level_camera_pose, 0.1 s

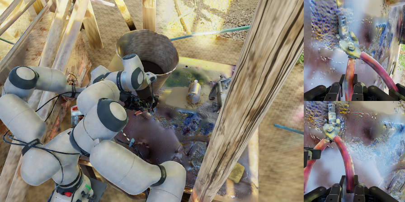R -7 1087 833, 29 94 -17, 95 -31 -10, 20. L -69 1155 881, 70 64 -33, 63 -76 -15, 19. Camera 1224, 0 77 64, 100 0 0
R498772458529594483595469490020 L483789470570564467563424485019

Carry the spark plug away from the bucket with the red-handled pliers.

R494773456535592484590462479000 L485788469567568470570429495000
